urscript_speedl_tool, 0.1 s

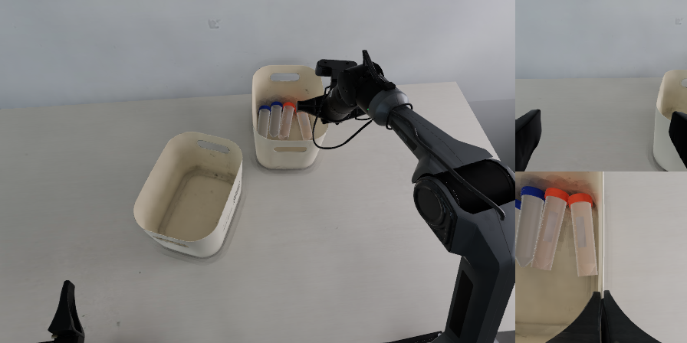R 162 590 514, -4 90 44, 100 6 -2, 2. L -316 473 86, -14 12 98, 99 6 13, 99. Camera 733, 0 85 52, 100 0 0

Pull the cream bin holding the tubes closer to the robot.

speedl(in_tool([-0.070, 0.047, -0.036, 0.08, 0.02, -0.14]), a=5) # right
rq_move(255) # right
speedl(in_tool([0.000, 0.000, 0.000, 0.00, 0.00, 0.00]), a=5) # left
rq_move(0) # left
